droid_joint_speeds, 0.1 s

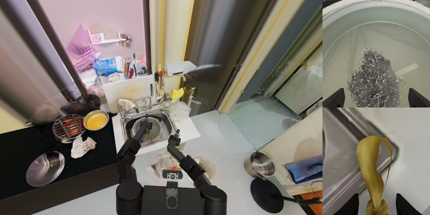R joints -35 1 52 -70 -21 -69 61, 532 -73 14, 55 -21 -81, -37 -93 -1, 39. L joints 51 -17 -47 49 46 18 -54, 652 212 28, 50 -2 -86, -3 -100 0, 67. Camera -76 65 1231, 63 1 -78, 5 -100 3

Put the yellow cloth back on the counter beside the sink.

[-0.27, 0.11, 0.12, -0.04, 0.05, -0.08, 0.49, 0.66, -0.12, -0.32, 0.01, 0.89, -0.04, 0.35, -0.43, 0.32]
